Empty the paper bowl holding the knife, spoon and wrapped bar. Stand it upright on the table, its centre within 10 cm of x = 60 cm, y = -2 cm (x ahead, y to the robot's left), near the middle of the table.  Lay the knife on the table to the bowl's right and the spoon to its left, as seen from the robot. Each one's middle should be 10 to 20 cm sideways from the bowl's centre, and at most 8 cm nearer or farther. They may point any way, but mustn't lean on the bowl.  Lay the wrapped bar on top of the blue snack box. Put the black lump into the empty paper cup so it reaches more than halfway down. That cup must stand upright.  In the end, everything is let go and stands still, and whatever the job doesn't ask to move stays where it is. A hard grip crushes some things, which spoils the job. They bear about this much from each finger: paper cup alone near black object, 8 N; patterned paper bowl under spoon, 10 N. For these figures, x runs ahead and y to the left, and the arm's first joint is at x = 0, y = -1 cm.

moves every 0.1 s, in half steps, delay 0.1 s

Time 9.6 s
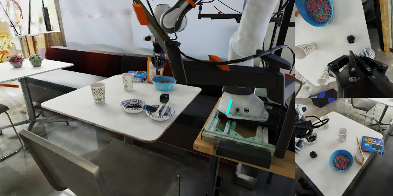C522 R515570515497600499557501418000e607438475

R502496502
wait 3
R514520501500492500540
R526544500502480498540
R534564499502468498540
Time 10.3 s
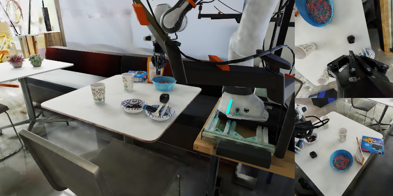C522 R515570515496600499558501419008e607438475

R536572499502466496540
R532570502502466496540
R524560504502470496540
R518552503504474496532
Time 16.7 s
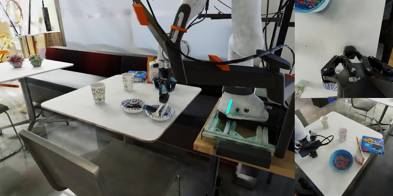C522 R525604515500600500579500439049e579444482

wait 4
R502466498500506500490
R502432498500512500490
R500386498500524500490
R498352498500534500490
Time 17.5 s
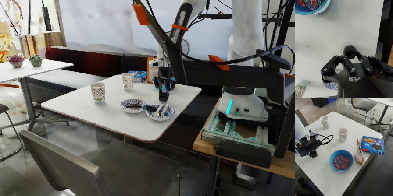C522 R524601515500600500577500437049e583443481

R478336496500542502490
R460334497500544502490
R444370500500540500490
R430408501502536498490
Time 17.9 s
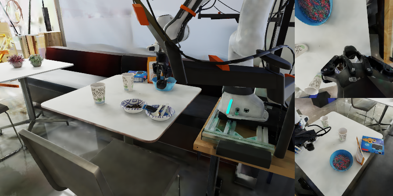C522 R519579515499600499564500423049e601439478

R422440502502534496490
R440470501500526494490
R432488501499524492490
R420500500498526494490
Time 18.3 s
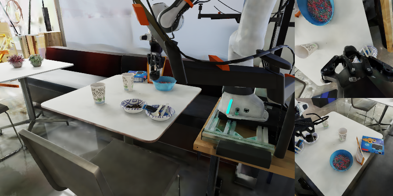C522 R510568515497600501553502415049e604439476

R404504499498530494490
R420506498498524494490
R416508497496526494490
R412508499496528494490
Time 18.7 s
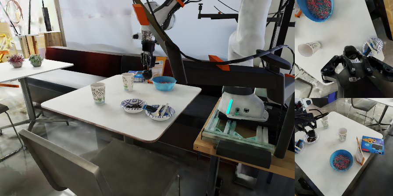C522 R499568514497600501543502410049e595440477

R400506498496530494490
R420506500498524494490
R416508497498524494490
R410508497498526494490
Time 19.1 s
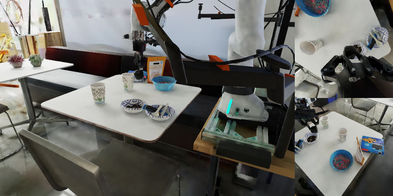C522 R487568514497600501532501405049e585442478

R400506498498530494490
R418508498498524494490
R414510499498526494490
R410510499496528494490
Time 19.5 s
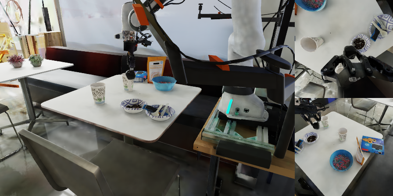C522 R475567514498600501521501402049e576445479

R400508498498530496490
R418506500498524496490
R414508497498524496490
R410508497498528494490
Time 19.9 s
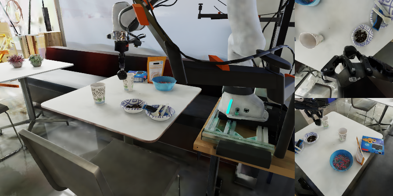C522 R464568513498600501510501400049e568449480

R400508498498530494490
R418508500498524494490
R412510499498524496490
R412510499498526496490
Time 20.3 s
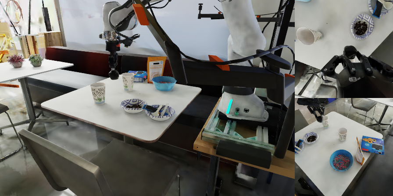C522 R452567513498600500498500400049e559455480

R410508499498526496490
R416508497498524496490
R438510497500518494490
R448510498500516494490
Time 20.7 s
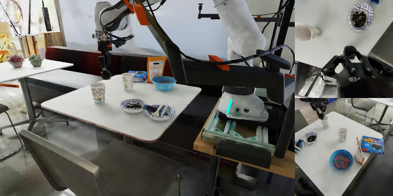C522 R442568513498600500488500401049e552461481

R454508498500514496490
R456506499500514496490
R462506499500512496490
R466506499498512496490
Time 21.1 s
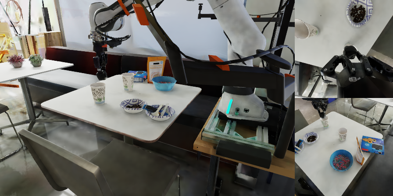C522 R436568513498600500482500402049e548466481

R468506498498510496490
R470506498500510496490
R472506500500510496490
R476506500500510496490
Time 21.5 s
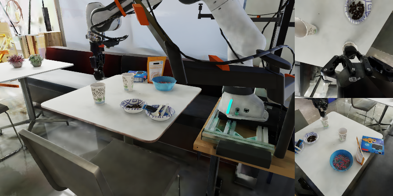C522 R432568513498600500479500402049e545469482

R482506499500508496490
R488506499500506496490
R492506499500506496490
R494504498500506496490
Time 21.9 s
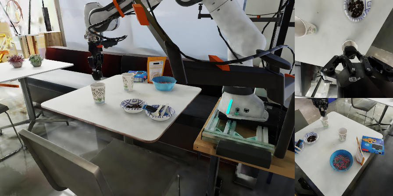C522 R430568513498600500478500403049e544470482

R494504498500504496490
R494504500
R496504500
hold
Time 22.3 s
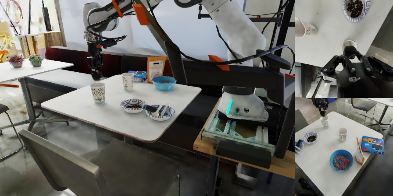C522 R430569512500600500476500403049e543472482

hold
hold
hold
hold
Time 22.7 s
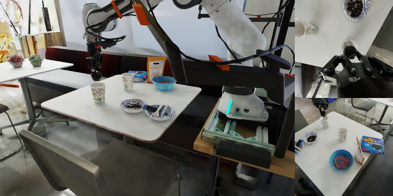C522 R429569513500600500476500403049e542473481

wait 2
R500524498
R496548496
R496560496
R494562498
R492554499
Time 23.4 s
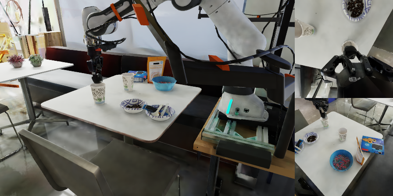C522 R430574512502600500476501403049e541474481

R492544499
R494538500
R494536498
R494526498
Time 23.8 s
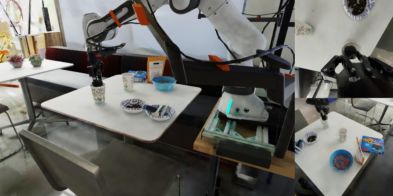C522 R429581512502600501476501403049e539477482

R496526498
R496524496
R496524496
R496520496
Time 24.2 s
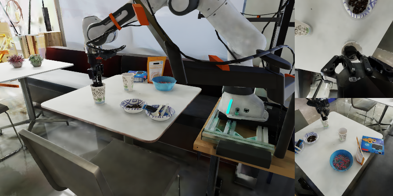C522 R429584513502600501476501403049e538479482

R498520496
R500520494
R502522494
R500518494
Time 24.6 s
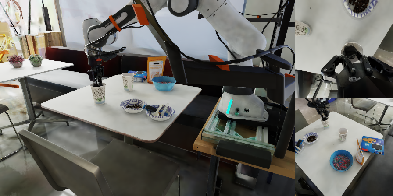C522 R429586513502600501475501403049e537479482

R500512494
R498508494
R498506494
R498506494
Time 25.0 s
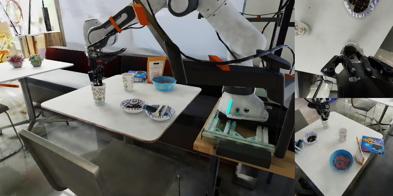C522 R430587513502600501475501403049e537480482

R498506494
R500504494
R502500496
R502496498
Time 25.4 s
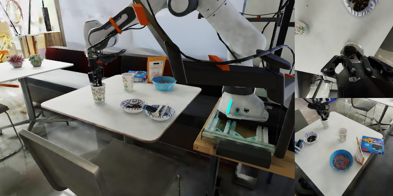C522 R429589512500600501476501403049e537480482

R504494500
R504494502
R504494502
R504496500
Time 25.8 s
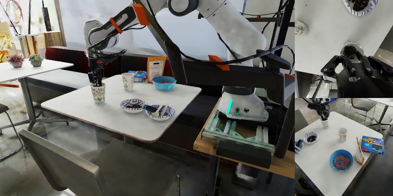C522 R429588512500600500475500403049e538479482

hold
hold
hold
hold
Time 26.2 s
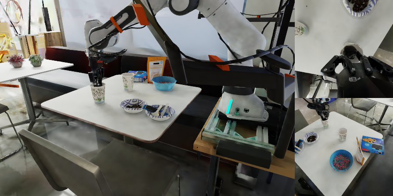C522 R430588512500600500475500403049e538479482

hold
hold
R498500502500500500514
hold
hold
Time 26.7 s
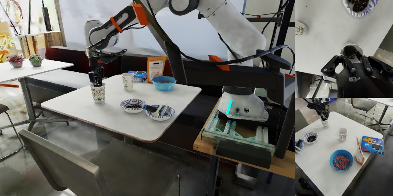C522 R430588512500600500475500403052e538479482

R498500502500500500496
R498500502500500500488
R498500502500500500491
hold
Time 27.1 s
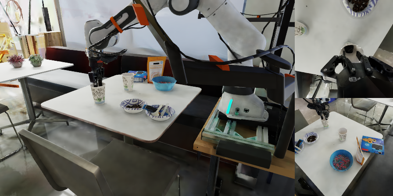C522 R430588512500600500475500403051e538479482

hold
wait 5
R500470500500500498490
R500436500500500498490
R529418490500486498477
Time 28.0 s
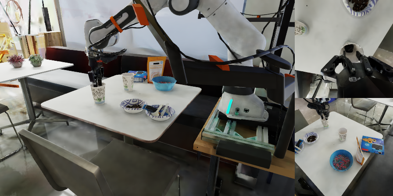C522 R429586512499600500476500403045e539478482

R560408481500472498485
R589432471500464496488
R611456463500460496500
R613478463500464496500
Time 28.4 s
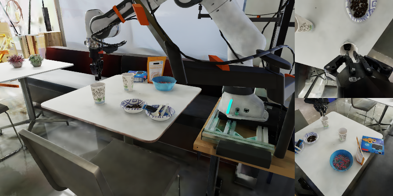C522 R433575510499600500488499401026e544470481

R615492463502464498500
R617498463502464498500
R609498464502466500500
R611496465502464500500
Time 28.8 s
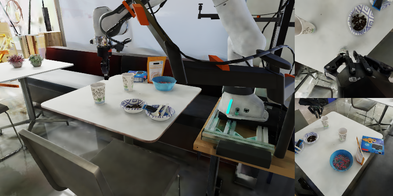C522 R446573505501600499507499400026e553460480

R613494467502462502500
R607494470502466502500
R609494468502466502500
R611494468502464502500
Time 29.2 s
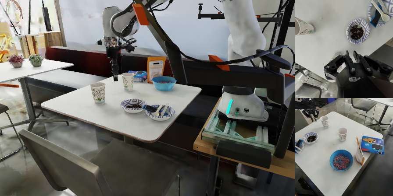C522 R459573500501600499525499403026e562453478

R605496470502466502500
R607496470502464502500
R607494470502464502500
R600494474502466502500
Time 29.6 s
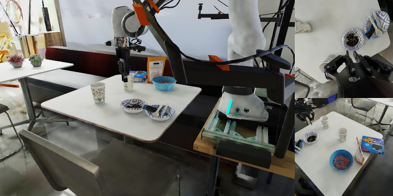C522 R471573495501600499542498409026e572447477

R602494472502466504500
R604494472502464504500
R600494474502466504500
R602496474502464504500
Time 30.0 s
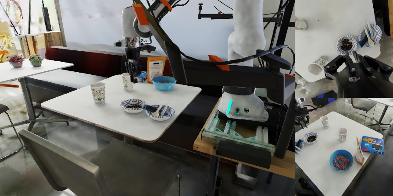C522 R484573490502600499558498419026e582443475

R604496474504464504500
R598498476504466504500
R598506474502466504500
R599514472502464504500
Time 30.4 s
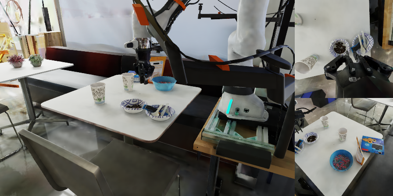C522 R497574486502600499572498431026e592440473

R590520473502466504500
R580534472502466504500
R566544475502468504500
R556548480502470504500
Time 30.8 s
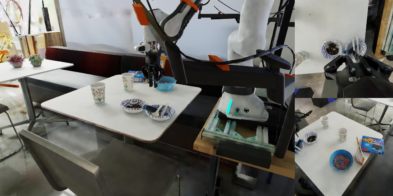C522 R509578482502600499583498444026e599439472

R545544485502476504500
R531540490502480502500
R519536493502482502500
R510532495500486502500
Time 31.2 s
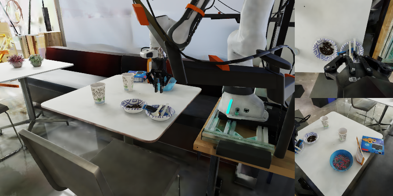C522 R515584480501600500589499455026e600439471

R506532496500488502500
R506530498500490502500
R506530498500492502500
R506530498500492500500
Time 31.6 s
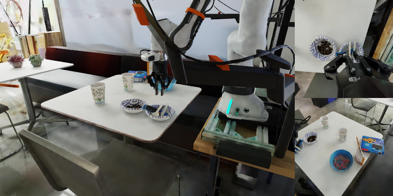C522 R515587479500600500592500461026e597439472

R506528498500492500500
R504522498
R504516498
R504510500
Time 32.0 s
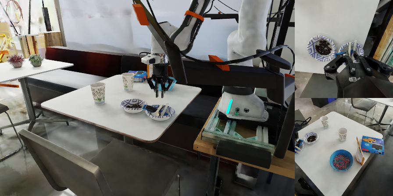C522 R516590479501600500593499464026e594439472

R502508500
R502506500
R502506500
R504506500
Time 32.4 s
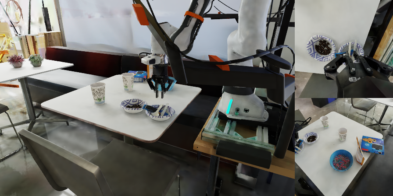C522 R516590479501600500594499465026e594439472

R504504502
R502502502
hold
hold
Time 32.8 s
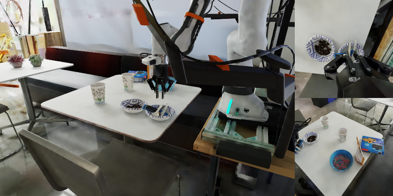C522 R516591479500600500594499465026e593440472

hold
R496520496
R495538492
R497540492
R497544492
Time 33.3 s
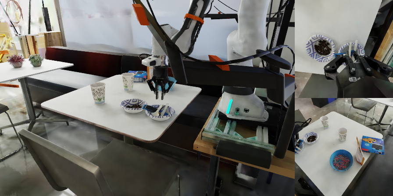C522 R516593479500600500594500465026e591440473

R496542494
R494530496
R492528495
R492524497
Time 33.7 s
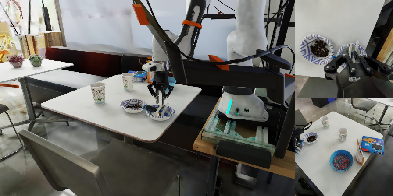C522 R517599478500600500594500466026e585442473

R490522497
R490520497
R492520497
R492520497
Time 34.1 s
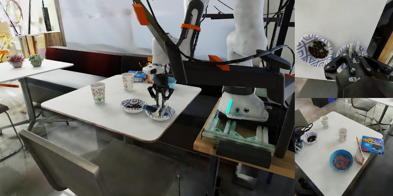C522 R517602478500600500594500466026e581443473

R494520498
R494514498
R492510497
R492504497
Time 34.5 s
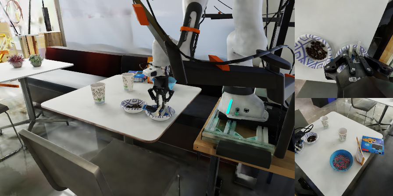C522 R517604478500600500594500466026e578444473

R490502497
R490500497
R490500497
R492500497
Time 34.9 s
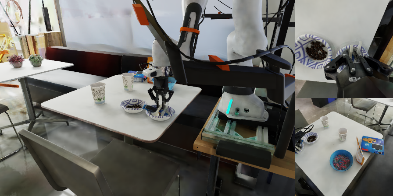C522 R517605478500600500594500466026e578444474

R496500498
R500500496
hold
hold
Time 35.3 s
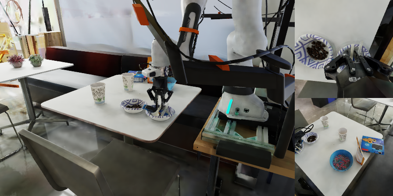C522 R516605478500600500594500465026e577444474

hold
hold
hold
hold
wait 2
